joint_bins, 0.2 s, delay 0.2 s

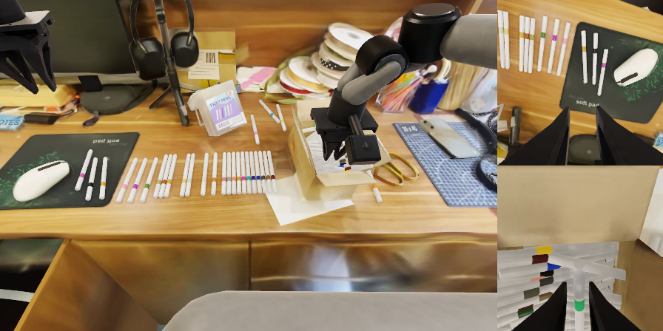R joints -73 51 -64 -104 -17 -50 -79, 429 -105 103, 0 0 -100, -6 100 0, 18. L joints -113 39 -114 -38 -51 -90 3, 423 386 257, 0 0 -100, -30 95 0, 23. Torso joints 452. Base. Camera 65 59 441, 70 1 -71, 1 -100 0

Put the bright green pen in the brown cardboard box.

118 128 129 131 147 124 118 54 128 128 128 128 128 128 128 67 128 128 128 128
